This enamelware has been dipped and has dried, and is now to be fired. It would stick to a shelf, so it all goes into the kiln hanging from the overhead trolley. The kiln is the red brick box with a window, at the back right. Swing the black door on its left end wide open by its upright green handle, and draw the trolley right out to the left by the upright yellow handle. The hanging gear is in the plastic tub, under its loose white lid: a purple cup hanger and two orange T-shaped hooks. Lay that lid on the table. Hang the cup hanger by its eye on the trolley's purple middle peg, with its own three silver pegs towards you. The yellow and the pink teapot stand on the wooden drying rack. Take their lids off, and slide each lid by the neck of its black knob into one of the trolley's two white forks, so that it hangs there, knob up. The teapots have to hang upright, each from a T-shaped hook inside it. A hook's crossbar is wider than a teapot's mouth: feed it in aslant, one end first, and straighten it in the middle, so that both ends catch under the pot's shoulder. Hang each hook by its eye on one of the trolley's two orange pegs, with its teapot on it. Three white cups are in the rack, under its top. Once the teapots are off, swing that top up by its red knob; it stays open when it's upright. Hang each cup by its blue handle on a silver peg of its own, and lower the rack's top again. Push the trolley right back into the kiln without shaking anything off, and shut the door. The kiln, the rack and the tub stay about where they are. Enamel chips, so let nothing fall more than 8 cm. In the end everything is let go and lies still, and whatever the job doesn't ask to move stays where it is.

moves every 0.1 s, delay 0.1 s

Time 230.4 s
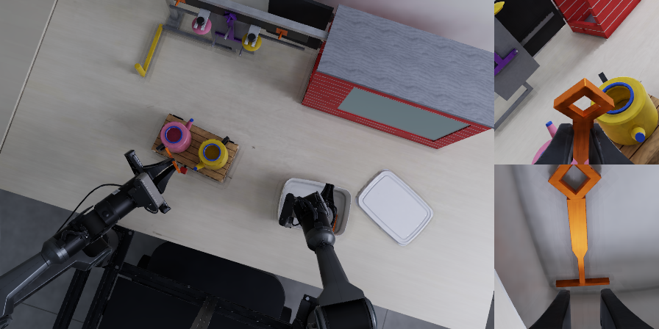C583 R552796249531595492529499596019 L459758281569537562542550424011

hold
hold
R502509500500497499500 L513500506500502500490
R503518499500494499500 L527500511500504500490
R505523499501494499500 L539499517501505499490
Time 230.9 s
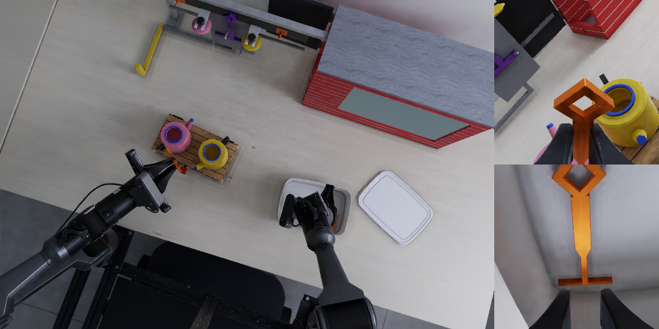C583 R553798247532594491528500596019 L462758283569538561540550423011

R505522502502496500500 L546498519501505498490
R504517504 L545500516501505498490
R504513504 L541504511501506498490
R503511503 L530508500501506498490
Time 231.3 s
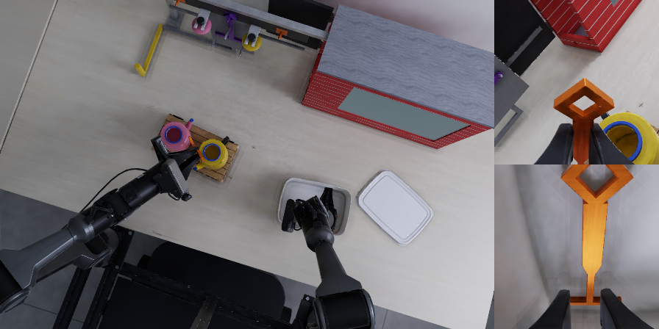C583 R555804247533594492523500597019 L476759289572539557535551421011

R502511503 L522512492500506498490
R501508503 L514513486500506498490
R500505504 L510514483500506499490
R500502504 L506514482499505499490
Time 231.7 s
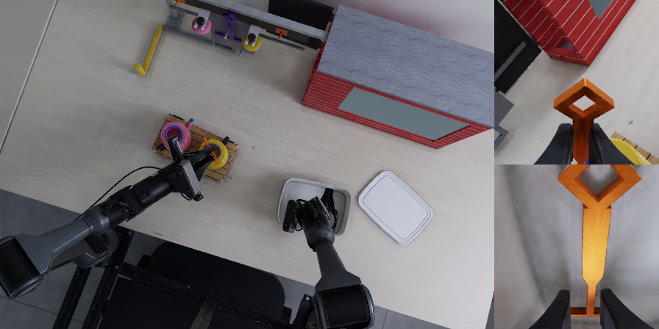C583 R555806247533594493523500597019 L482763286577537552530551419012

R500502503 L505512482499505499490
R500502503 L503508488499503499490
R500502503 L502506493
R500501503 L501510496
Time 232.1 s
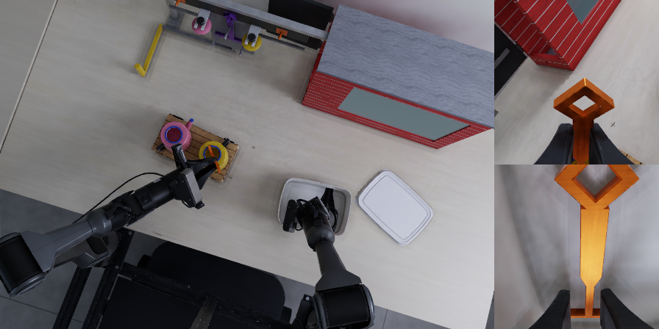C583 R555807247532594493523499597019 L483765282579537549527551418012

L500514497
L498513501495497497490
L496509505491494495490
L495505507488491492490
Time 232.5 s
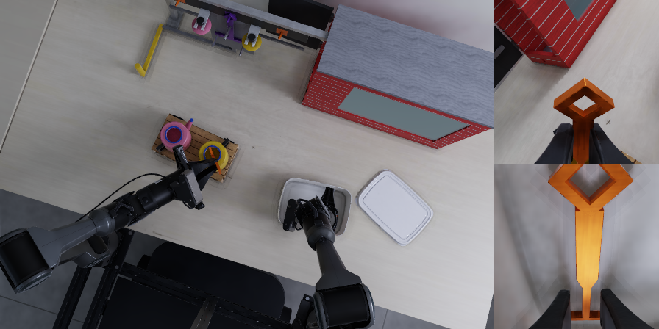C583 R555807247532594494524499597019 L483767282579537549528548417012

L494506508486490491490
L493508509484489491490
L491510509483489491490
L490512509483489491490
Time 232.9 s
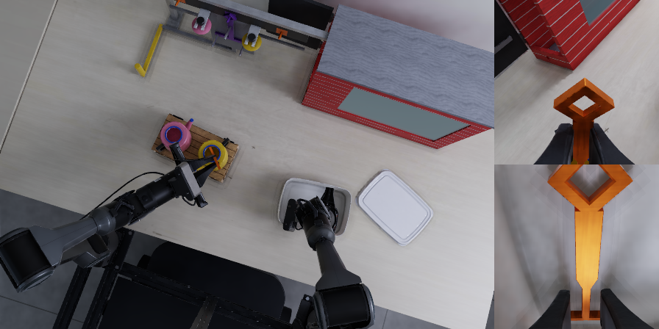C583 R555807247532594494524498597019 L482767285578535552541533415012

L490510508484489491490
L491508507485490490490
L491507507485489490490
L491507507486490490490
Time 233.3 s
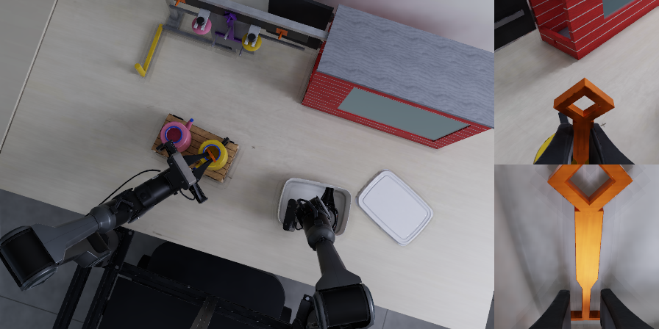C583 R555807247532594494524499597019 L479769287575537555553515417012

L491507506487491490490
L493506504491493493490
L496505501495496496490
L498504500497499499490
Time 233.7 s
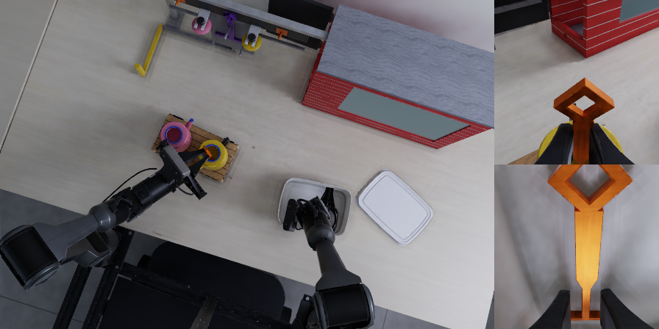C583 R555807247532594494524498597019 L478770289574537557560503420012

L498504500
L498504499
L499504498
L499504498
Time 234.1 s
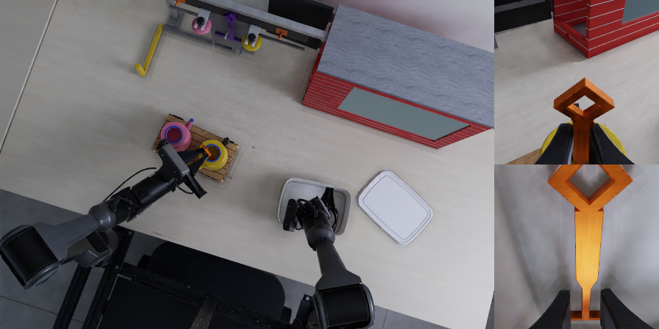C583 R555807247532594494524498597019 L477770289573537557561501421012

L499503499
L499502499
hold
hold
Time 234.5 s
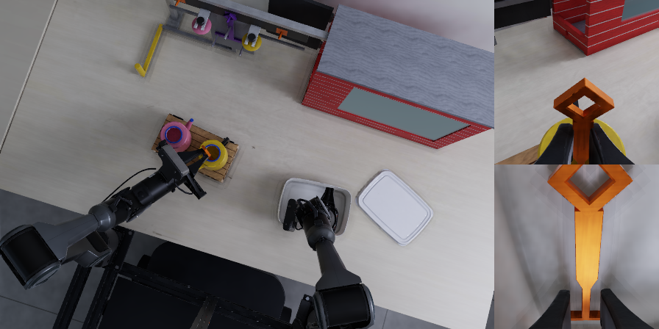C583 R555807247532594494524498597019 L477771289573537557561500421012

hold
hold
R500500500500500500480 L505496503
R500500500500500500480 L509492506
R500500500500500500493 L508487506
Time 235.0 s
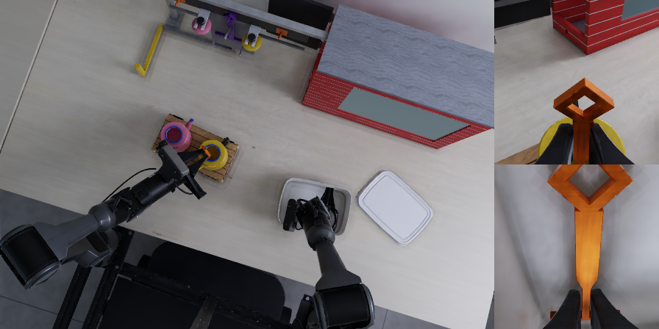C583 R555807247532594494524498597004 L478770290573537557561500421012

L505484504
R499488500 L502483501
R499476500 L502481500
R498457499501499499496 L502476500
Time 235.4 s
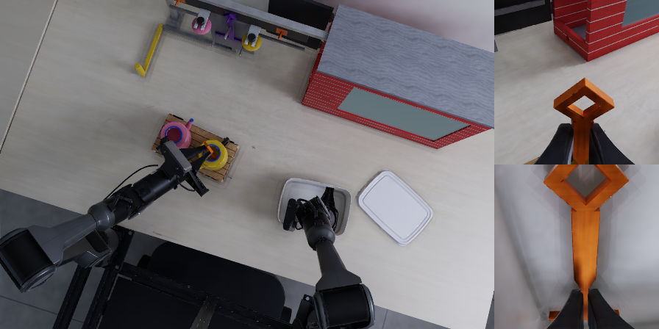C583 R556805248533594494523498597004 L479766291573538557561500421012

R495444498502497500496 L501472500
R486447499513489501496 L504467504499499499490
R477455501524481502496 L508461509498499499490
R470467503532477505496 L520466524495497501490
